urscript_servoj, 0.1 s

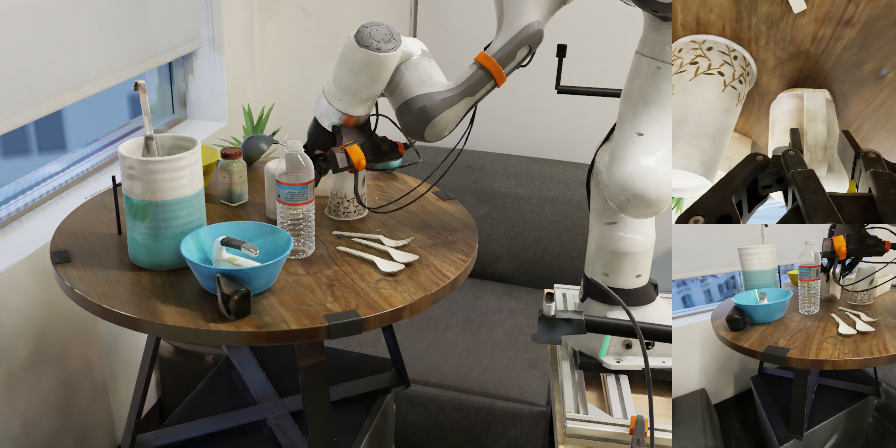R joints 2 -10 9 -136 -41 141 82, 558 38 84, 42 -35 -84, 66 76 1, 36. Camera 230 1366 590, 18 -90 -39, -98 -20 0
servoj([0.0380, -0.1797, 0.1516, -2.3715, -0.7212, 2.4617, 1.4304])
rq_move(153)

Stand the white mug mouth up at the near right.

servoj([0.0219, -0.1482, 0.1644, -2.3813, -0.8089, 2.4939, 1.5337])
rq_move(152)
